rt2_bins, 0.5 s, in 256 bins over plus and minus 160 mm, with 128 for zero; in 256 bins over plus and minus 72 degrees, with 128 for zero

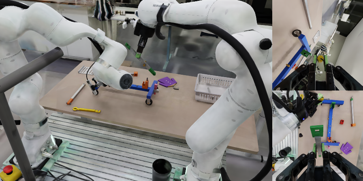R 323 -21 316, 2 31 -95, 99 12 6, 14. L 322 196 169, 65 68 -35, 0 46 89, 19. Camera -731 -326 829, 80 24 -55, 29 -96 0

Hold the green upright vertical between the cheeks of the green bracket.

0 153 179 125 162 133 125 255 132 128 75 128 128 128 254
